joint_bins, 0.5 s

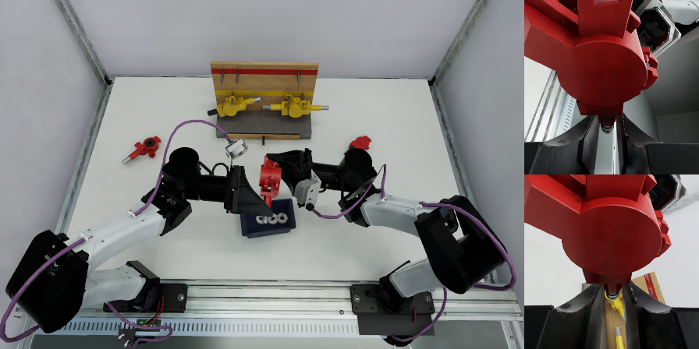R joints 32 83 31 61 -53 -54, 266 -1 229, 9 99 8, 48 -12 87, 17. L joints -36 67 31 29 58 -62, 141 8 235, -6 -100 -6, -38 -3 92, 17. Camera -174 16 938, 50 0 -87, 1 -100 0

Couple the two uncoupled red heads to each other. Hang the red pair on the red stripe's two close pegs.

127 128 131 125 126 110 0 127 125 129 123 127 110 0
